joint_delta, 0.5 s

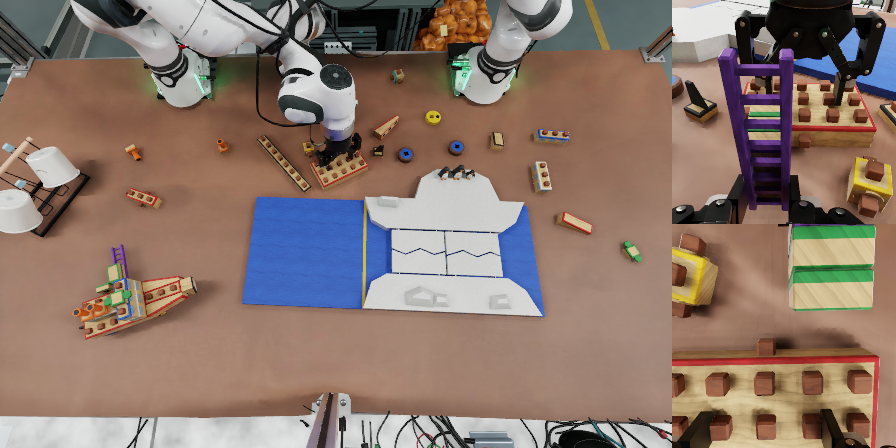R joints 27 38 36 -110 -34 139 -125, 305 22 36, 1 0 -100, -47 88 -1, 78. L joints -85 48 -10 -94 54 93 -151, 169 -13 53, 76 40 -51, 47 -88 1, 31. Camera 826 30 936, -33 -2 -94, 0 100 -2

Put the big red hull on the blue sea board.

R506515491500493510509460 L499573526588512499529469
